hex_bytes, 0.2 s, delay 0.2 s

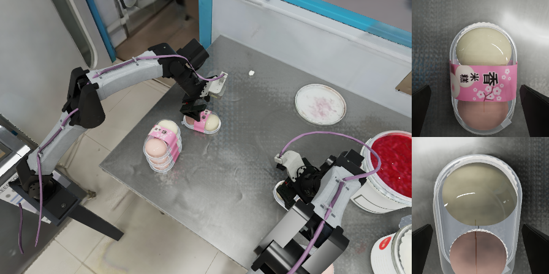R 274 785 238, -32 90 28, 69 2 72, 87. L -9 745 534, 58 79 -22, -36 1 -93, 87. Camera 823, 0 87 49, 100 0 0

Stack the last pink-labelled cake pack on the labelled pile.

8528047387C17F48210007B9800852800800800009
